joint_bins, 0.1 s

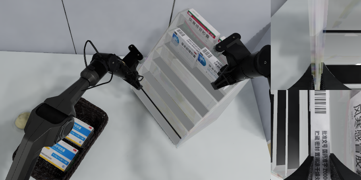R joints -1 88 -90 5 68 -39, 390 -292 307, 46 10 -88, 55 -82 19, 21. L joints -29 148 -131 -22 47 41, 521 -42 77, 31 -49 -82, -83 -55 2, 4. Camera -20 -7 897, 50 -3 -86, 1 -100 4

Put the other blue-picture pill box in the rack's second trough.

127 129 127 129 129 128 46 128 128 128 128 128 128 0
